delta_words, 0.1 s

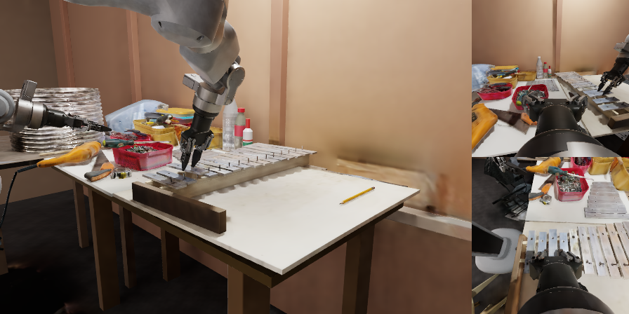R -133 251 965, -32 90 30, 68 0 73, 29. L -400 164 1107, 78 27 57, 59 1 -81, 102. Camera 334, 0 23 97, 100 0 0

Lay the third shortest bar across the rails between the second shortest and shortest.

R down 12 near 1 tipaway 0 close 14
